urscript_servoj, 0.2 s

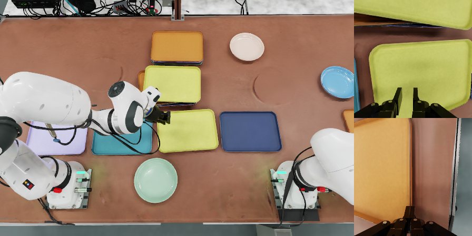R joints -68 63 -16 -57 18 92 -84, 181 -1153 25, -1 44 -90, 2 -90 -44, 3. L joints -39 8 -26 -146 -61 171 -6, 245 69 92, 0 -43 -90, 2 -90 43, 21. Camera -102 10 1043, 36 1 -93, 0 -100 -1
servoj([-1.1804, 1.0912, -0.2708, -0.9993, 0.3159, 1.6099, -1.4671]) # right
rq_move(246) # right
servoj([-0.6859, 0.1408, -0.4568, -2.5508, -1.0653, 2.9904, -0.1037]) # left
rq_move(195) # left

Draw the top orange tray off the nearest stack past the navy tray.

servoj([-1.1795, 1.0912, -0.2720, -0.9993, 0.3159, 1.6099, -1.4671]) # right
rq_move(255) # right
rq_move(193) # left
